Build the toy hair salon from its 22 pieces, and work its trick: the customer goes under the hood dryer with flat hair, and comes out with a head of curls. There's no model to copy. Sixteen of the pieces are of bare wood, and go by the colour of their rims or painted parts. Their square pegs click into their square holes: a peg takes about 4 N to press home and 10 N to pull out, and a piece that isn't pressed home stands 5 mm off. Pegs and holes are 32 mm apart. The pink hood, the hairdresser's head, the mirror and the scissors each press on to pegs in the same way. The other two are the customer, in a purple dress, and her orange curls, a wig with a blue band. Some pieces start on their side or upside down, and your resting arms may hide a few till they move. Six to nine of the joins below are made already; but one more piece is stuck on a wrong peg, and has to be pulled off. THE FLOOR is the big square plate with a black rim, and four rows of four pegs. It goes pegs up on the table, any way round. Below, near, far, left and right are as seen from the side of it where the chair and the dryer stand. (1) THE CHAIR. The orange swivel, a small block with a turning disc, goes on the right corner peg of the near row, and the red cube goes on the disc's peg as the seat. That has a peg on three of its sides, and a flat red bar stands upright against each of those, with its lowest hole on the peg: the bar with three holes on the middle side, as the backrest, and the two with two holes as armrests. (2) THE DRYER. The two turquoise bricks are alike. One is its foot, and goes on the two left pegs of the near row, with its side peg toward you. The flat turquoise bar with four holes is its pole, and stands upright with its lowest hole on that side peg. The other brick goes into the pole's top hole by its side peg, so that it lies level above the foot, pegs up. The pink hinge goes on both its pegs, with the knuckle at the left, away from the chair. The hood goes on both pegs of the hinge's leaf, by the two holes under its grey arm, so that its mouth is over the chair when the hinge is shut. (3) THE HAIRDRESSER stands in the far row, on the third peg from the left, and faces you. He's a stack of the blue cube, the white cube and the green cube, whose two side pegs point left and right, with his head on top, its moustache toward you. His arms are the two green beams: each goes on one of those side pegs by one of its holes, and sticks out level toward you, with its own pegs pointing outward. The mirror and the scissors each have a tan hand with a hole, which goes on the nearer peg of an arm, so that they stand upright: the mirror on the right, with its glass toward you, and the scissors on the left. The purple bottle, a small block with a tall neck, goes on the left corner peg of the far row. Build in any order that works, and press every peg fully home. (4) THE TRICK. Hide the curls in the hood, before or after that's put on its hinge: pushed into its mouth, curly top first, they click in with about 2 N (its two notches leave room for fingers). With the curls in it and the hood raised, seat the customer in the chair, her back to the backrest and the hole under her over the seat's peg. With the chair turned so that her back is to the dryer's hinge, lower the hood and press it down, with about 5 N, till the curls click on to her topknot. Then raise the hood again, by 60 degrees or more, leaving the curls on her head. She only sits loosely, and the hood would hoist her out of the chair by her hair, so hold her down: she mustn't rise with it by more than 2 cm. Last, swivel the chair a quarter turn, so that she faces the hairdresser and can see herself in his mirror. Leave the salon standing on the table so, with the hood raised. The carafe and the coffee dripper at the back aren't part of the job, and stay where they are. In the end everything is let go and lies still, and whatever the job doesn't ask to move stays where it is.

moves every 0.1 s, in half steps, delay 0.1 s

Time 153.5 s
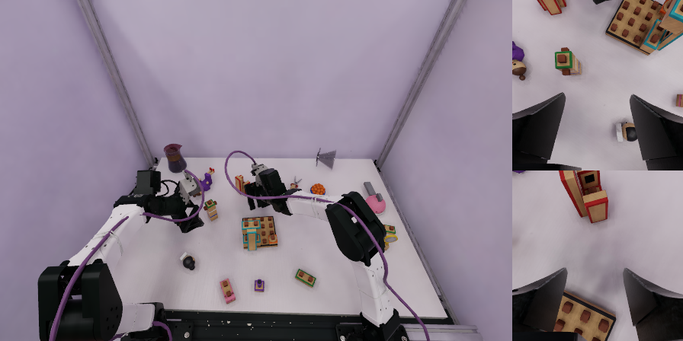C545 R500692400456557569586506550074 L452666363568557545554502416085

R454494568549460515500
R452486560543468513500
R449472553535478511500
R447454557531484511500
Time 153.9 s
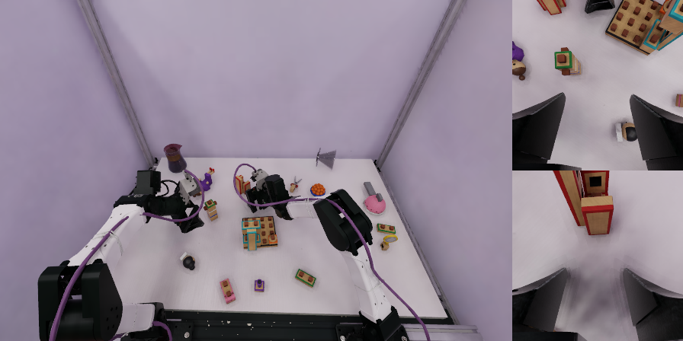C545 R498701407443547568577502563074 L452666363569557545554501416085

R456448544525490509500
R469450533520492509500
R478454522517494507500
R481454521517494507500
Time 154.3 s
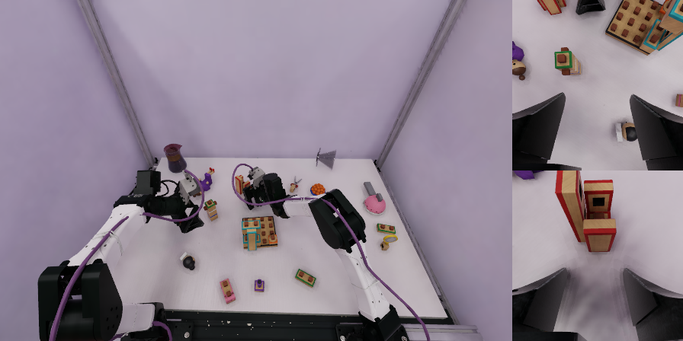C545 R495701411441543568576500565074 L452666363569557545554501416085

R479454520517494507500
R481454521517494507500
R481454521517494507500
R481454521517494507500
R481454521517494507500
R481454521517494507500
R483458518515496506500
R489472512510496506500
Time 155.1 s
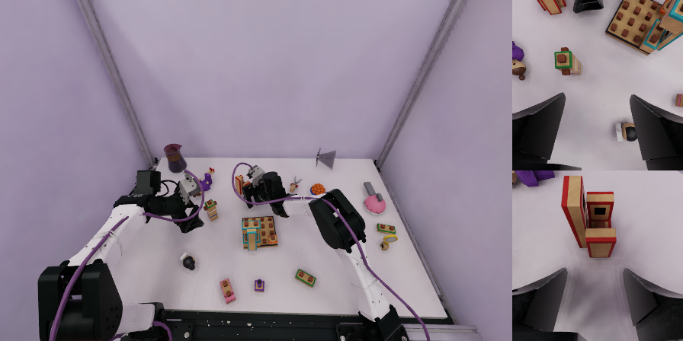C545 R493698413439540569575499567074 L452666363569557545554501416085

R494488506505498503500
R499496502
hold
hold
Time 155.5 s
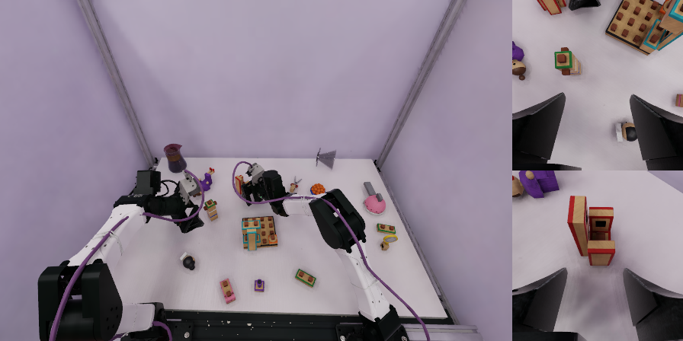C545 R492695414438537569574498567074 L452666363569557545554501416085

R489504512
R477508524501498503500
R468512532
R471518530
R477522519
